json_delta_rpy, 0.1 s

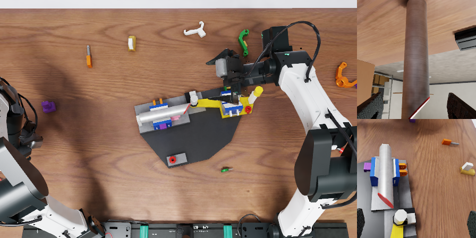R 399 -67 180, 7 88 -47, 97 5 24, 94. L 159 474 139, -61 36 -71, -51 -86 1, 58. Camera 41 24 908, 32 0 -95, 0 -100 0

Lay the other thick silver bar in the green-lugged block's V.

{"right": {"grip": 1.00}, "left": {"position": {"x": 0.2, "y": 0.0, "z": -1.9}, "rotation": {"roll": 0.3, "pitch": -0.5, "yaw": -2.3}}}
